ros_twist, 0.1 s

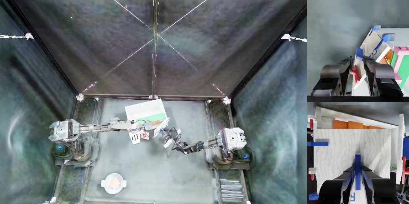R 130 -65 119, 66 70 -26, -73 68 -2, 8. L 84 101 142, 5 -16 -99, 96 27 0, 17. Camera -238 6 1242, 46 0 -89, 2 -100 2

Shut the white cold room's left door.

right_twist: {linear: {x: 0.000, y: 0.000, z: 0.000}, angular: {x: 0.00, y: 0.00, z: 0.00}}
right_gripper: {position: 0.000}
left_twist: {linear: {x: 0.044, y: -0.009, z: -0.001}, angular: {x: 0.00, y: 0.00, z: 0.00}}
left_gripper: {position: 0.016}
